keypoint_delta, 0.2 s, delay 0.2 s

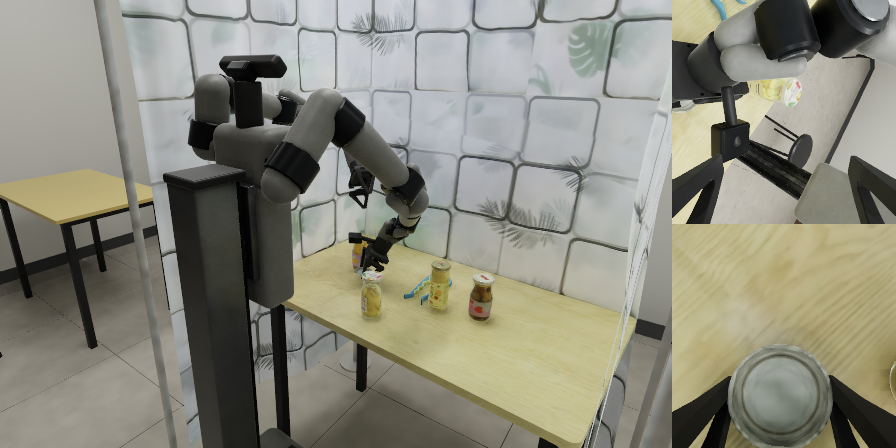R 91 635 1282, -50 86 0, -3 -2 100, 59. L 96 398 1328, 19 62 -76, 15 -78 -61, 79. Camera 681, 0 34 94, 100 0 0

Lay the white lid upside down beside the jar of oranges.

R496519502494495535496498455 L500500500501497497499504503
